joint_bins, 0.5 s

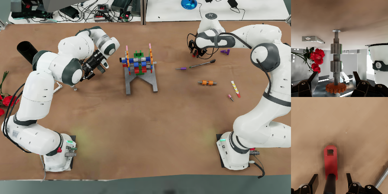R joints -15 47 31 -94 -27 131 73, 655 -371 25, -3 2 -100, -70 -71 1, 56. L joints -29 53 0 -82 25 62 18, 426 447 107, -64 73 -25, -75 -66 -1, 63. Camera -177 3 1172, 39 0 -92, -1 -100 0

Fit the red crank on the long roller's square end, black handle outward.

126 129 130 128 125 128 129 169 128 128 128 128 128 128 128 193
